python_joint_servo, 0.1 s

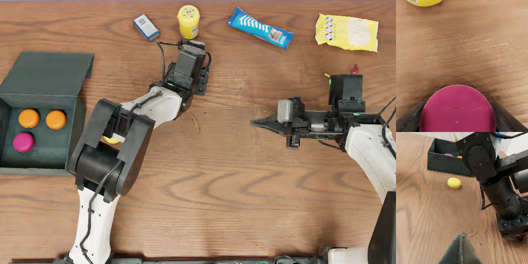R joints -2 91 50 -26 -74 -78, 304 -98 179, 14 96 -25, 98 -9 20, 0. L joints -25 130 79 3 -9 -9, 513 39 14, 67 -14 -73, -21 -98 -1, 49. Camera 31 31 906, 33 -1 -94, -1 -100 1
right.servo_j([-0.038, 1.582, 0.875, -0.450, -1.294, -1.360])
right.gripper.move(0.000)
left.servo_j([-0.436, 2.267, 1.384, 0.052, -0.163, -0.164])
left.gripper.move(0.049)

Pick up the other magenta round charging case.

left.servo_j([-0.445, 2.214, 1.363, 0.029, -0.156, -0.167])
left.gripper.move(0.040)
